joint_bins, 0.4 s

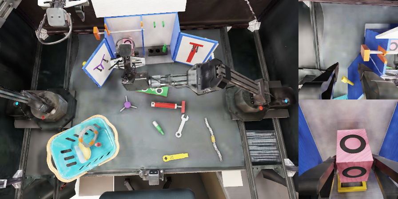R joints -5 53 -35 106 -78 -75, 256 97 110, 95 3 -32, 3 -100 0, 43. L joints 55 -4 -8 0 101 140, 275 264 293, 0 -1 -100, 4 -100 1, 32. Camera -182 14 814, 25 -1 -97, -5 -100 -1

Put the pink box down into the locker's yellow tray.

127 132 129 127 130 132 149 128 128 128 128 128 128 129
